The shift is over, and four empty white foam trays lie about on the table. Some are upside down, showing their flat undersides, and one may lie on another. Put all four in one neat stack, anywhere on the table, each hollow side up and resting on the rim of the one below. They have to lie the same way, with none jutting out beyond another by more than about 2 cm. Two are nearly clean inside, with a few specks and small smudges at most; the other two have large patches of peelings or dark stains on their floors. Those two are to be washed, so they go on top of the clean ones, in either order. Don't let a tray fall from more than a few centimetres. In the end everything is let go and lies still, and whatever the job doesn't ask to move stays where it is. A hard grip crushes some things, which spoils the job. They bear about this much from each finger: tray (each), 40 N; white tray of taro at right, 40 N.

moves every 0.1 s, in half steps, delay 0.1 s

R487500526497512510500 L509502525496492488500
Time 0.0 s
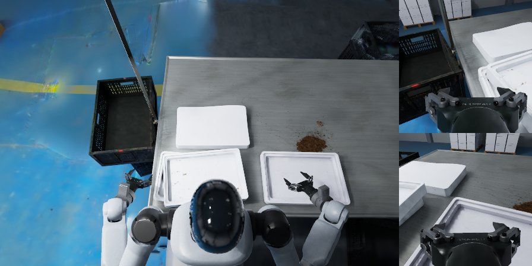C563 R619812347472559576594501534102e591779215 L418807350521556580595505470102e413760202

R475500554495522523500 L518504548491484477500
R460496566495522527484 L524502561490484473484e433532559
R462496566495522527484e560460496 L524504561490484473484e385480562
R463496568495520527473e617394472 L522514556487484476473
R463518555485518526481e624396492 L521514554485484476481
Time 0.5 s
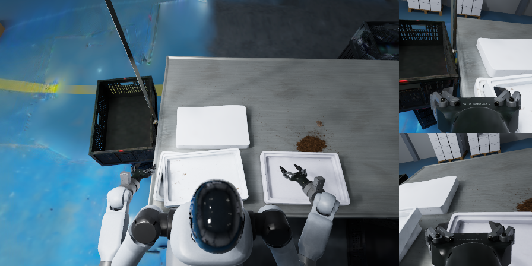C563 R613810361475555580596522515086e594781220 L422808363523558578597482485086e400766215

R457522556484518528473e596434526 L522510558484486474473e422498583
R459518556485516526481 L520512558487486476481
R463512559487516526473 L518512558485484478473
R466506563489516526481e544502559 L522512558485484476482e459514586
R466508563489514526474e539506563 L518510560485486476474e456504591
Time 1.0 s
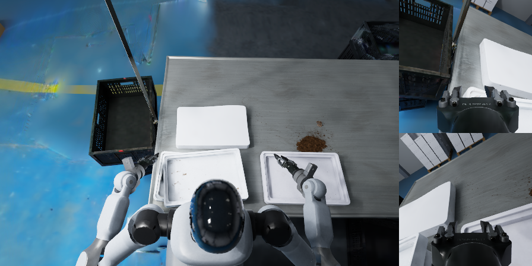C563 R604814376475558578588548493047e615769227 L429810378527563573590458503047e385769236

R468510563487514526482 L518514558481486476482
R470510564485516526474 L516512560481486478474
R469506567487514526482e532506574 L518512560483486478482e462484592
R469508567487514526480e543486577 L516514560481484478479e458468594
R474516562483514524488 L512518559477486481487
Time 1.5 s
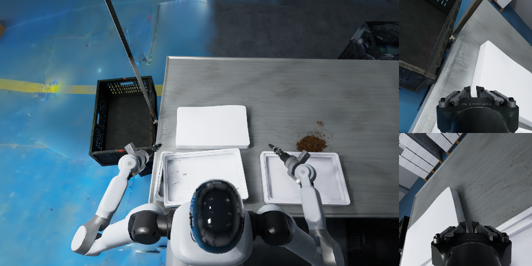C563 R595816392470560575570567475009e622773244 L435813393533567566577440523009e377770259

R470514562483512526500 L514518559477486481495
R472510566483512526500e522496586 L514516561479486481500e505508584
R472512566481514525500e522490588 L518516560477486479500e509508586
R478518563479512521500 L512518561475486481500
R472516564479512523500 L516516562475486481500
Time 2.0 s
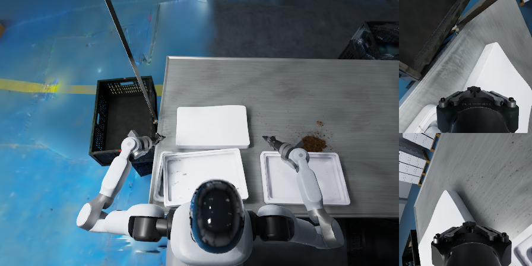C563 R587819408464564568549575455000e626774265 L440817408539574555560434545000e377772282

R473514568479514525500 L516516560475486481500
R471512568479512525500e478514592 L516516560474486483500
R474514562479512523500e477508588 L514518557474486485500
R487510540485508512500 L507512537485490490500
R484510534487504512500 L504512530487492492500
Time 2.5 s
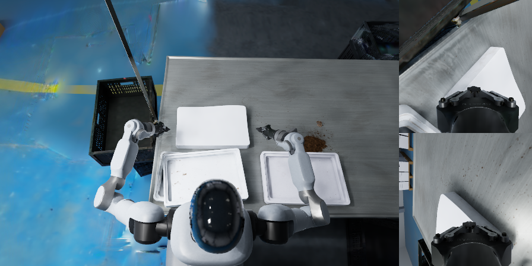C563 R580823422457568559527572436000e620779287 L445820422545578544544438565000e388777302

R484512534485506512500 L510512529483494492500
R486510534487506512500 L510508531485494492500
R487508526489504510500 L503510524487494494500
R494506517493504505500 L502510514492496497500
R494504513495502505500e477512521 L504506512494496497500
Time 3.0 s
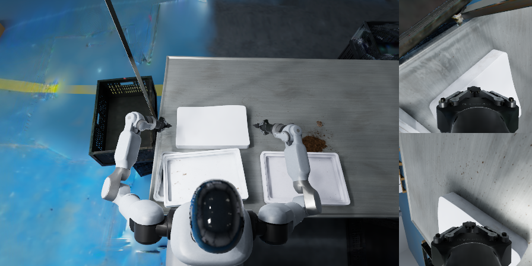C563 R577825429453570554518567428000e615781298 L447823429548580537537444574000e395777312

R491506511495502505500e475514522 L504504512494498497500
R492502515495502505500 L504504512494498497500
R496502513495502505500 L503504510496498497500
R496502513497502504500 L503506508496498497500
R493506509494502503500 L503504508494498499500e518504516
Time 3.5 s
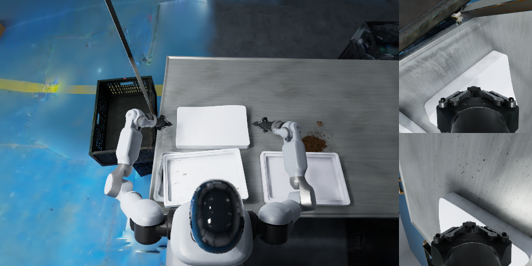C563 R575826432452571551515564425000e611782303 L448824431550580534534446577000e397777316

R493506509494502503500e476510519 L505502509494498499500e520504517
R495502507e476514513 L503500508
R497500504 L496502503
hold
hold
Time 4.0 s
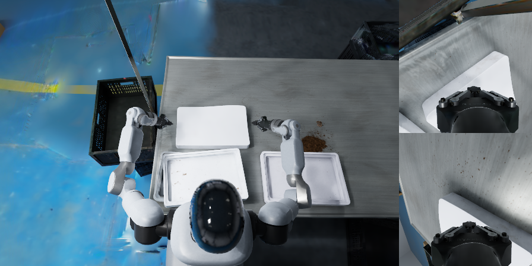C563 R574826434451572550513562423000e607784305 L449824433550580532533448579000e400777319

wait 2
R496530503 L505528505
R495558507 L510558511
R493574505 L513574508
R486560500 L514560502
R480544499 L520544499
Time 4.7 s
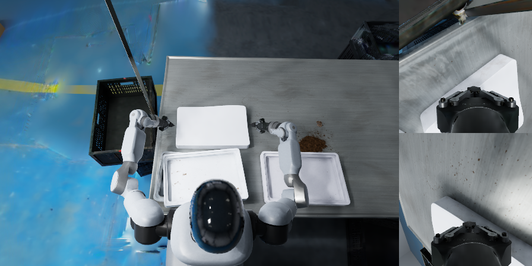C563 R574835435451571550513563423000e605785306 L450833435550580532533448578000e403779320

R473522497 L524520501
R473510497 L526508499
R482456498517496504500 L518456500517498492500
R482412498533492506500 L518410498533498488500
R487412492539488505500 L524406495541502487500e476530427
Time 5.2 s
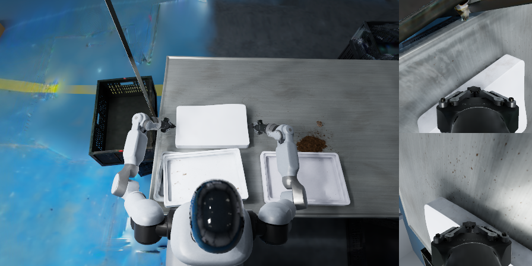C563 R571835436451568555513568428000e605787303 L452834435550577538530443576000e403782315

R494434487539486503500 L529424492543506486500e487530429
R495456480536484499500e544484450 L530446484539510489500
R495458480536482497500e551474457 L528448484537510491500
R495466476533480490500 L528450484535512493500
R495470478531480488500 L528458482534514498500e467488462
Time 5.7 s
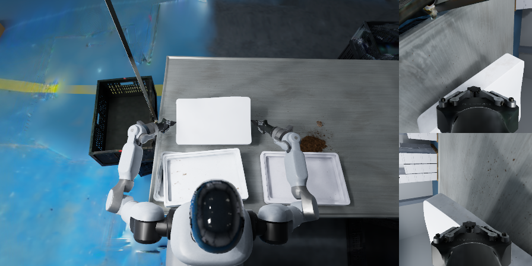C563 R573819434444546569521588457000e614784291 L455818433558556560527418550000e397787299

R493468481528478486500e561442488 L526460484532516500500e460476473
R497472480526476482500e568426495 L528468480529518502500
R499480480525476476500 L530472480527516503500
R497482480523476477500 L528472482525516503500e468474490
R496480482523476479500e533448508 L526472484525516503500e461464497
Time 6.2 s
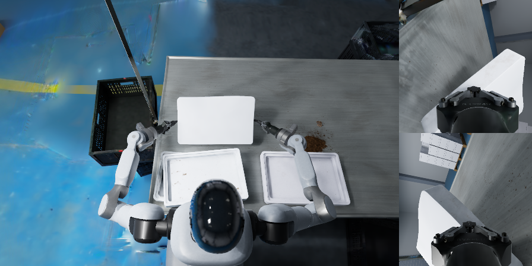C563 R576812431439538569542590487000e626772288 L457810431564540566534409523000e391784293

R496478482524476481500 L526476484525518505500
R500482484522476481500 L530478482525518505500
R498482484522474483500 L526478482525516503500e476472503
R498480486524474485500e520456517 L528482480523518503500e471464508
R500482486524474485500e521452519 L528486482525518507500
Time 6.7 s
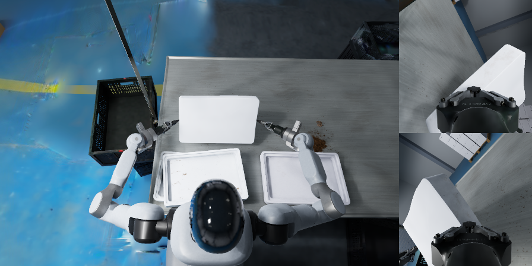C563 R578807428432536564558580517000e631763290 L460804429570529565541409496000e384777292

R496492486513484490500 L524488487514512502500
R489496495 L517496490502506498500e495492505
R485498494 L511494494e495492505
R485498494 L511494494
R485496496 L513494494
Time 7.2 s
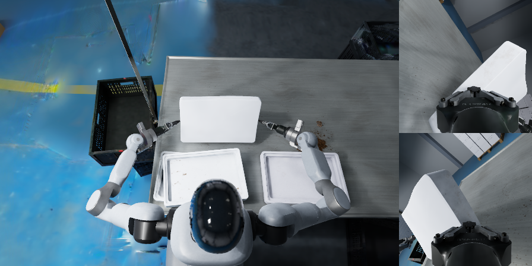C563 R580805427430535562561574528000e633758293 L462803427573526563543411487000e382774294

R485496496 L513494494
R485496496 L511494494
R485496496 L511494494
R485496496 L511494494
R485496496 L511494494
R485496496 L511494494
R485496496 L511494494
R485496496 L511494494
R485488496510484499500 L511486494510510503500
R485478494521472493500 L511476494521520507500
R490478499525470493500 L513480492523524509500e486466532
R492486499523470493500 L515488492523522509500e484462534
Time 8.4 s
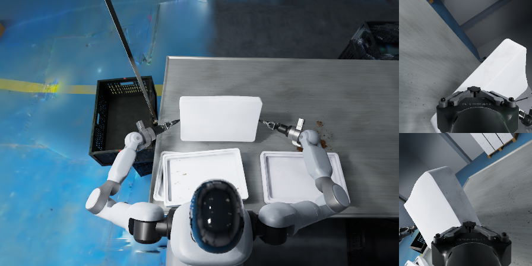C563 R580803426424533556560567543000e632757296 L463800427577523560545415474000e381772296

R494492499525472493500 L517496492526522511500
R496492501527474492500 L519496493528522510500
R498496498527476490500e482492545 L520494495528518510500
R502496498529478490500e485490540 L521494493528518510500e499482526
R503498496530480484500 L525496493530516512500e499482522
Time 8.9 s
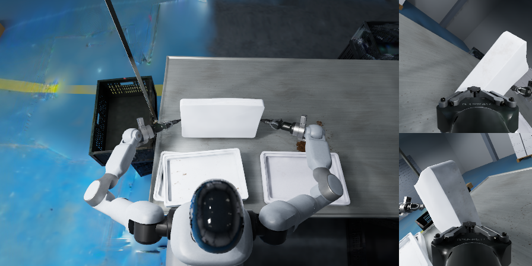C563 R582801426415528545553547571000e629756307 L465799426584519551548431446000e380767303

R501500496530482482500 L523498493530514514500
R501496496528484480500 L523498491528514514500
R503498496527486478500 L523496493528512516500
R505496495527484476500 L527494494528512516500
R507498495525482476500 L529494492526514515500
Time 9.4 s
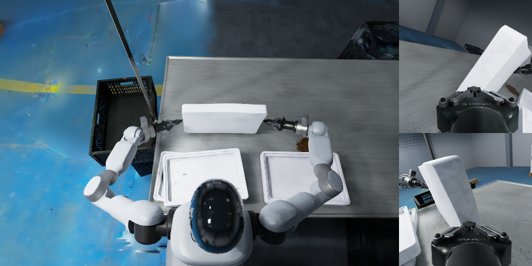C563 R585801425415534540548516586000e628753310 L469799426586520547551457425000e380764307

R506496497525482476500 L527494494526516515500
R508500499525482476500 L529496494526516517500
R506500499525480476500 L528498498524514517500
R506500501525482476500 L530498496524516515500
R507504505527482476500 L528500498528516514500e516508516
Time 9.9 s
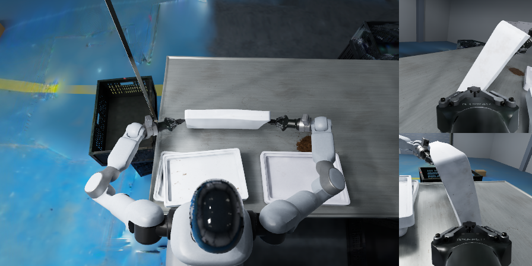C563 R589802424419545536533485593000e629749312 L473800426587524542546485413000e381763310

R506506503527482478500 L528506500528516514500e518512516
R507508505527486478500 L531508502528516514500
R507510505529488478500 L531508504530516514500
R505512505529490476500 L529510504528516514500
R503516504527492474500 L529514506526516515500
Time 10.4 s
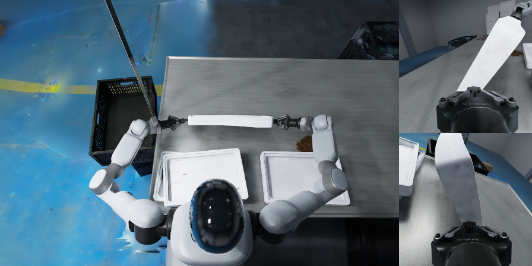C563 R594805426426554540516456588000e631747310 L478803427588528538535516408000e385764315

R500516502527494474500 L527516508528516514500
R501518504527496474500 L525518509528514514500
R498522502527494472500 L524520511528512514500
R496522503527494472500 L524518513528514514500
R495522505527494474500 L524522513528514514500
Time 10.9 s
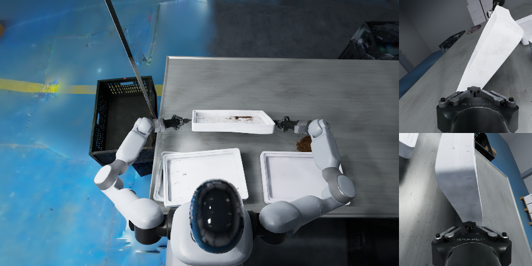C563 R599811429441561553499434575000e635745301 L482809430588532535519544412000e389765320

R495526505527492476500 L524524515528512514500
R495530505527488478500 L524528513528512514500e524516511
R495534505528484480500 L524526513530512514500e525520509
R495538505530484482500 L524528513532510514500
R495540507530486484500 L524532511532510516500
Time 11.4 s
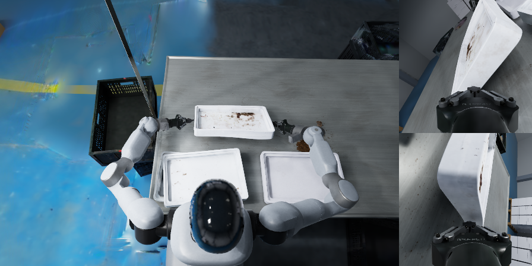C563 R602818432451558565475419553000e637746296 L486818434586537536501568427000e394768323

R495548505528488486500 L523538507532508516500
R493544505527490488500 L523536503530506516500
R490532499515494494500 L522522495517504510500
R490524499514496496500 L522512495513504506500
R490520503516496496500 L520512497515504506500
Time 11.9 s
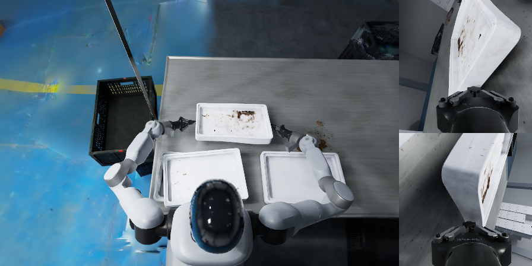C563 R604826434453548574461413532000e635751296 L488827437581540542487583445000e396770323

R488528498512496496500 L519516493513504506500
R488520498510496499500 L517512494513504504500
R488516498508496499500 L520506495510504503500
R488512500 L519506491506504501500
R486510500504496501500 L517504492504502499500
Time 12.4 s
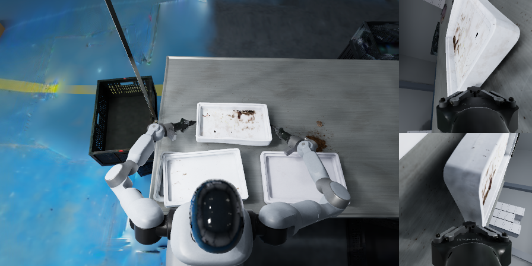C563 R605831434454543578457413523000e634754296 L489832438579541546481587455000e397771323

R484510500506496501500 L515504492506502501500
R485516496506498499500 L517506492506504501500
R485512496 L517504492504504501500
R483508496 L515500492
R484502500 L515496492
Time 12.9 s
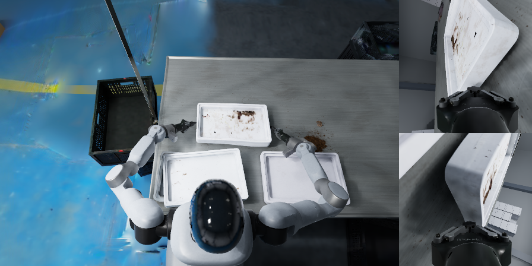C563 R605833434455540580456412519000e633755296 L489834438577541548479588458000e397772322

R484500498 L515494492
R484500498 L515496492
R484498498 L515496492
R482498498 L513496492
R484500498 L511496492
R484500498 L511496492
R482498498 L511496494
R482498498 L511496494
R482498498 L511496494
R482498498 L511496494
R482498498 L511496494
R482498498 L511496494
R482498498 L511496494
R482498498 L511496494
R482512498509490491500 L511510494508506501500
R483524496515484480500 L511522494517510506500
R481528496507490489500 L511530492509508505500
